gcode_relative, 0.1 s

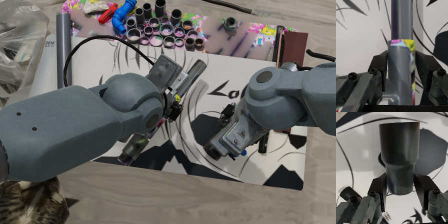R 439 -158 33, 14 10 -99, 81 56 17, 34. L 531 -47 56, 30 -29 -91, -76 -65 -4, 33. Camera 171 41 1043, 32 -7 -94, -22 -97 0

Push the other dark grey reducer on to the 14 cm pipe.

T1 G91 G1 X-0.4 Y-0.4 Z14.5 A-0.1 B0.1 C0.0 S0.0
T2 G91 G1 X0.0 Y0.0 Z0.0 A0.0 B0.0 C0.0 S0.0
